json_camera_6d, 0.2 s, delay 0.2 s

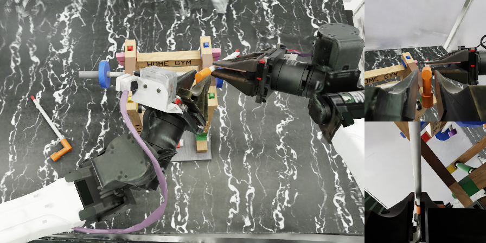R 69 -96 570, -86 -28 42, -6 88 47, 9. L 28 -70 523, 41 -89 21, 86 30 -41, 20. Camera 803, 2 -34 -94
{"right": {"position": [0.069, -0.096, 0.570], "rotation": [0.502, -0.385, 0.774, -0.056, 0.879, 0.474], "gripper": 0.009}, "left": {"position": [0.028, -0.070, 0.523], "rotation": [-0.302, -0.349, -0.887, 0.861, 0.300, -0.410], "gripper": 0.020}}

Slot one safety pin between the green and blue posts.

{"right": {"position": [0.069, -0.096, 0.570], "rotation": [0.504, -0.385, 0.773, -0.057, 0.879, 0.474], "gripper": 0.021}, "left": {"position": [0.027, -0.071, 0.524], "rotation": [-0.301, -0.349, -0.888, 0.862, 0.298, -0.409], "gripper": 0.000}}
